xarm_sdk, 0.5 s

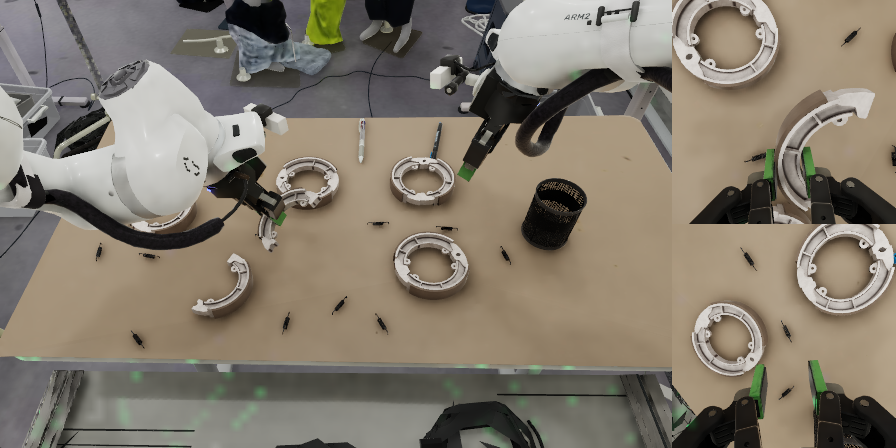R 486 -207 145, -2 26 -97, 85 -50 -15, 35. L 442 123 81, 20 -37 -91, -60 -78 18, 21. Camera -124 -6 705, 66 2 -75, 1 -100 -2
right.set_servo_cartesian([486.0, -207.0, 145.5, -171.2, -12.3, 57.7])
right.set_gripper_position(366)
left.set_servo_cartesian([441.6, 122.6, 80.5, 168.5, -22.3, -33.4])
left.set_gripper_position(220)

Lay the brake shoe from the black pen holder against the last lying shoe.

right.set_servo_cartesian([483.3, -247.7, 127.1, -179.9, 0.3, 76.5])
left.set_servo_cartesian([379.2, 248.2, 70.2, 176.6, -3.3, -15.0])
left.set_gripper_position(5)
